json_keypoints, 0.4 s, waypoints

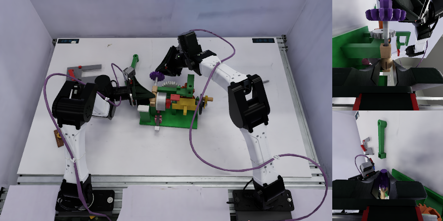R 503 52 113, 43 66 -62, -8 -65 -75, 18. L 374 77 106, 16 -99 -1, -1 -1 100, 33. Camera -155 3 955, 48 2 -88, 0 -100 -2
{"right": {"points": [451.0, -27.7, 187.3, 504.0, 63.9, 127.7, 501.1, 39.2, 99.1]}, "left": {"points": [355.1, 195.7, 106.8, 373.9, 77.0, 132.6, 374.3, 77.4, 79.4]}}

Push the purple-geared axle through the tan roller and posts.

{"right": {"points": [455.0, -15.6, 193.9, 507.0, 62.2, 118.1, 505.5, 47.5, 104.6]}, "left": {"points": [355.1, 195.7, 106.9, 374.0, 77.1, 116.1, 374.2, 77.3, 96.1]}}
